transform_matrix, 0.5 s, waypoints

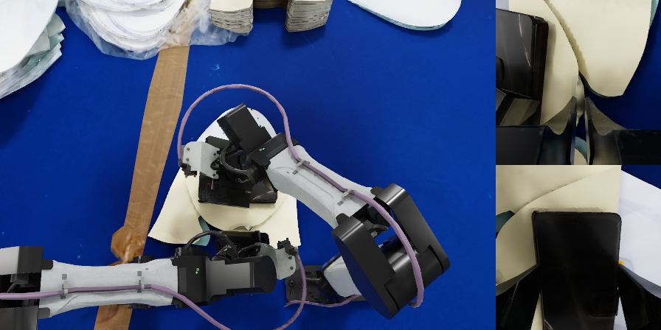R 209 33 36, 0 56 -83, 100 -2 -2, 79. L 101 -3 34, 52 -45 -73, -85 -17 -50, 9. Camera 1 4 865, 28 -2 -96, 0 -100 2
right matrix: 0.023 1.000 -0.004 0.209 0.827 -0.017 0.561 0.033 0.561 -0.016 -0.828 0.036; gripper: 0.079
left matrix: -0.101 -0.849 0.518 0.101 -0.877 -0.170 -0.450 -0.003 0.470 -0.500 -0.728 0.034; gripper: 0.009

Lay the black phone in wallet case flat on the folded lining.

right matrix: 0.023 1.000 -0.003 0.210 0.830 -0.017 0.557 0.032 0.557 -0.015 -0.830 0.038; gripper: 0.087
left gripper: 0.000
